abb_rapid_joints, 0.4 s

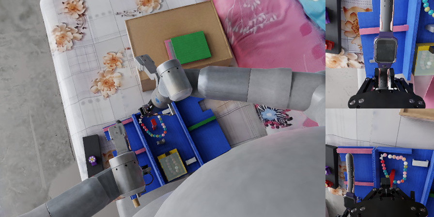R joints 48 20 -82 -79 129 34 -56, 366 17 109, 2 28 -96, 10 -96 -28, 0. L joints -27 41 81 -114 -118 12 78, 204 112 92, 6 0 -100, 5 -100 0, 19. Camera 130 51 1026, 25 -8 -96, -31 -95 0
T_ROB_R: MoveAbsJ [48.2,19.5,-82.4,-78.6,129.5,33.5,-55.6], vmax, fine, tool0;
T_ROB_R: g_MoveTo 0.0;
T_ROB_L: MoveAbsJ [-26.7,41.2,80.9,-114.0,-118.1,11.9,78.0], vmax, fine, tool0;
T_ROB_L: g_MoveTo 18.6;

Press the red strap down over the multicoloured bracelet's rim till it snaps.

T_ROB_R: MoveAbsJ [46.8,19.4,-80.7,-78.8,128.4,34.2,-56.4], vmax, fine, tool0;
T_ROB_L: MoveAbsJ [-26.6,41.3,81.0,-114.1,-118.1,11.9,78.1], vmax, fine, tool0;
T_ROB_L: g_MoveTo 0.0;
